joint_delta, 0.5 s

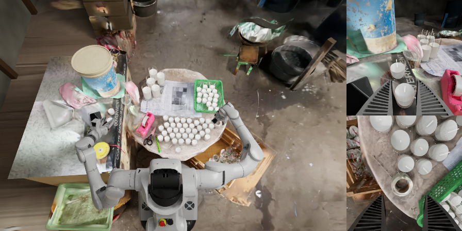R joints -18 -68 -39 -95 -36 16 74, 547 -429 107, 27 -13 -95, 78 61 13, 87. L joints 71 20 -45 -137 -4 64 -54, 477 432 253, 83 -17 -53, -20 -98 0, 53. Camera -134 -23 1453, 47 -1 -88, -1 -100 1

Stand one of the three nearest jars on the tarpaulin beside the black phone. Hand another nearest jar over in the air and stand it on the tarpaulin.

R500499500500502502500501 L502507488491497516490528
